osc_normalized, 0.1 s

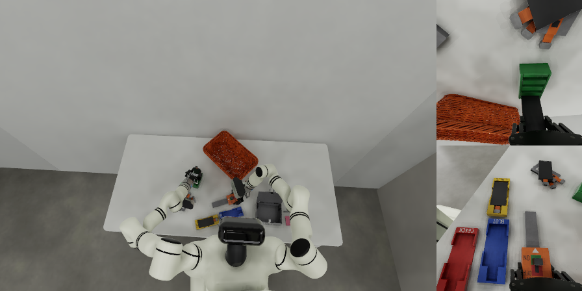R 344 -21 18, -12 41 -91, 96 29 0, 48. L 473 190 87, 73 -22 -64, 29 96 0, 39. Camera -90 48 1405, 48 1 -87, 0 -100 -1

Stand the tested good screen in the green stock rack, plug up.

[0.000, 0.000, 0.000, 0.000, 0.000, 0.000, -0.15, 0.000, -0.002, -0.018, 0.000, 0.000, 0.000, 0.08]
